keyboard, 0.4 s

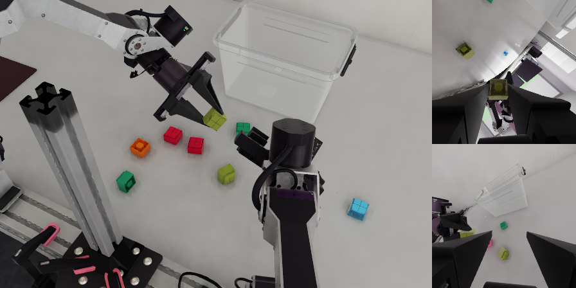R 104 583 478, 4 53 85, 82 47 -33, 67. L -8 579 557, 71 39 -59, 64 -70 31, 31. Camera 735, 0 76 64, 100 0 0

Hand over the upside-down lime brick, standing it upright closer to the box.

R> a75 r25 w45 i10 q2 j10 L> d6 r13 w12 k13 q4 j3 x31
